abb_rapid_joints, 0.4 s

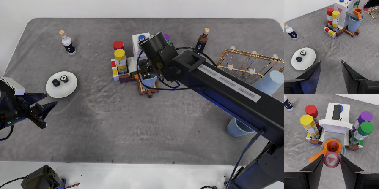R joints 42 100 90 -39 15 17, 382 -19 198, 60 23 -77, 35 -94 -1, 31. L joints 32 52 54 -62 48 53, 234 294 225, 65 -44 -62, -56 -83 0, 43. Camera -1 -3 726, 46 2 -89, 2 -100 -1
T_ROB_R: MoveAbsJ [42.3,100.3,90.0,-39.3,14.7,16.7], vmax, fine, tool0;
T_ROB_R: g_MoveTo 30.8;
T_ROB_L: MoveAbsJ [32.1,51.6,53.7,-62.1,47.6,53.4], vmax, fine, tool0;
T_ROB_L: g_MoveTo 43.3;

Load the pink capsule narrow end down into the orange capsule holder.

T_ROB_R: MoveAbsJ [42.2,100.7,90.4,-39.3,16.0,17.0], vmax, fine, tool0;
T_ROB_R: g_MoveTo 0.0;
T_ROB_L: MoveAbsJ [32.0,51.5,53.7,-62.1,47.6,53.1], vmax, fine, tool0;
T_ROB_L: g_MoveTo 43.4;
